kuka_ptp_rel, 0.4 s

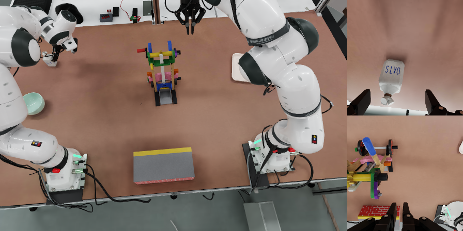R joints -106 -34 119 -65 37 64 22, 433 -139 411, -37 -2 -93, 4 -100 0, 14. L joints -17 31 16 -108 44 131 52, 638 649 113, 5 63 -77, -100 -3 -9, 86. Camera -264 -18 1050, 42 -2 -91, -8 -100 -1

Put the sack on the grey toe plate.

R: PTP_REL {A1 0.00, A2 0.00, A3 -0.10, A4 0.00, A5 0.07, A6 0.00, A7 0.00}
R: GRIP(14.5)
L: PTP_REL {A1 0.07, A2 3.28, A3 1.81, A4 0.66, A5 4.14, A6 2.71, A7 1.34}
L: GRIP(85.9)
